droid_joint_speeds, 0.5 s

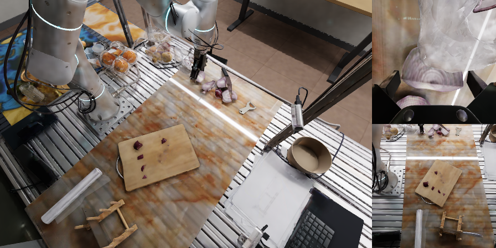R joints 43 -38 31 118 -36 56 -93, 237 496 19, 1 0 -100, -20 98 0, 95. Camera 658 -83 790, -31 34 -89, 75 67 0

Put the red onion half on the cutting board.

[0.01, -0.02, -0.02, 0.00, -0.02, 0.03, 0.01, 0.01]
